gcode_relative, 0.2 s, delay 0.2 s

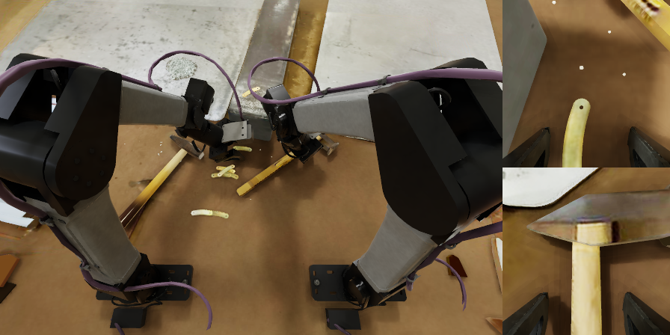R 352 -155 17, 29 -40 -87, -80 -60 1, 50. L 340 32 14, 1 -65 -76, -100 -1 0, 53. Camera 50 -2 562, 39 0 -92, 0 -100 0

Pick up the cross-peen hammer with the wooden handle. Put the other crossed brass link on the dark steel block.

T1 G91 G1 X0.0 Y0.6 Z-0.7 A0.0 B0.0 C0.0 S46.0
T2 G91 G1 X0.1 Y0.0 Z0.6 A0.0 B0.0 C0.0 S50.0
